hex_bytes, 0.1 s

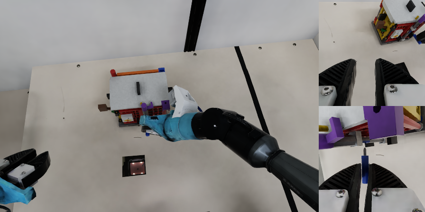R -26 580 195, -60 77 22, 79 62 -1, 9. L -267 488 100, 35 63 70, 94 -26 -24, 23. Camera 686, 0 91 42, 100 0 0

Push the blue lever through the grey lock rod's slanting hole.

8118097F67DE79A784FFF800800800800800800C28
